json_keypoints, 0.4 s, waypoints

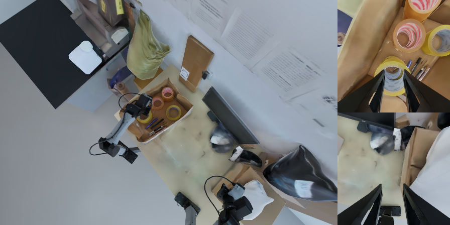R 274 -349 306, 48 2 -88, 3 -100 -1, 43. L 364 359 184, 29 11 -95, 22 -97 -4, 41. Camera 265 62 1235, 16 13 -98, 61 -79 0
{"right": {"points": [216.5, -351.5, 411.4, 272.9, -317.6, 306.1, 274.7, -381.0, 305.7]}, "left": {"points": [329.3, 345.8, 297.7, 371.1, 328.9, 182.4, 357.5, 388.1, 184.8]}}

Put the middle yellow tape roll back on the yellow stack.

{"right": {"points": [215.7, -350.0, 411.5, 272.2, -316.2, 306.1, 273.6, -380.5, 305.9]}, "left": {"points": [298.9, 379.8, 288.9, 335.6, 353.5, 173.5, 328.4, 414.7, 173.7]}}
